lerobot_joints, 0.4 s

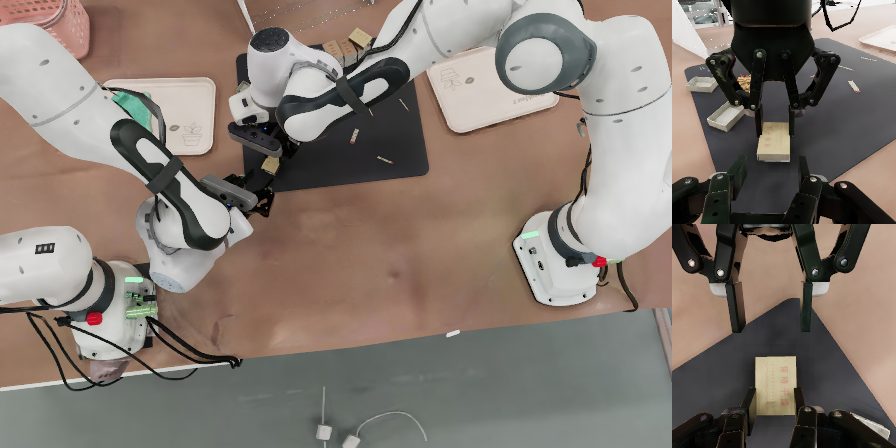R joints 31 52 38 -91 -20 134 -78, 283 117 33, -22 13 -97, 52 86 0, 37. L joints 5 40 -67 -166 144 99 -148, 221 152 50, 73 -46 -50, -53 -85 0, 50. Camera -163 3 1040, 25 -2 -97, -11 -99 -1
{"right_j1.pos": 30.9, "right_j2.pos": 51.8, "right_j3.pos": 37.7, "right_j4.pos": -91.1, "right_j5.pos": -19.9, "right_j6.pos": 133.9, "right_j7.pos": -77.9, "right_grip.pos": 42, "left_j1.pos": 5.5, "left_j2.pos": 39.8, "left_j3.pos": -67.4, "left_j4.pos": -166.3, "left_j5.pos": 144.4, "left_j6.pos": 98.8, "left_j7.pos": -148.1, "left_grip.pos": 57}

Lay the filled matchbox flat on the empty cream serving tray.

{"right_j1.pos": 18.9, "right_j2.pos": 38.7, "right_j3.pos": 41.2, "right_j4.pos": -110.1, "right_j5.pos": -15.1, "right_j6.pos": 140.4, "right_j7.pos": -76.8, "right_grip.pos": 42, "left_j1.pos": 5.8, "left_j2.pos": 40.9, "left_j3.pos": -67.4, "left_j4.pos": -166.3, "left_j5.pos": 144.8, "left_j6.pos": 98.0, "left_j7.pos": -147.5, "left_grip.pos": 57}
